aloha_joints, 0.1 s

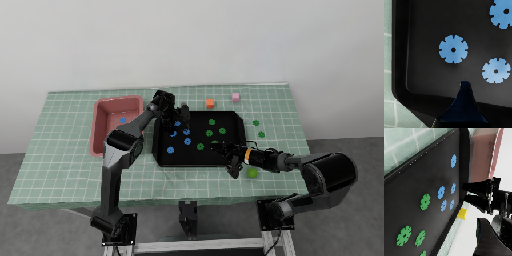R joints 13 88 -15 -54 -50 -80, 245 -91 133, 49 77 -41, 10 42 90, 17. L joints -27 128 -102 0 64 56, 404 89 48, 4 0 -100, -99 -10 -4, 48. Camera -111 20 932, 49 -3 -87, -8 -100 -1
[-0.472, 2.228, -1.779, 0.008, 1.113, 0.975, 0.48, 0.228, 1.536, -0.255, -0.939, -0.874, -1.388, 0.18]

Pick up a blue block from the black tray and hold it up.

[-0.480, 2.229, -1.789, -0.002, 1.121, 0.982, 0.48, 0.264, 1.549, -0.182, -0.930, -1.029, -1.501, 0.17]
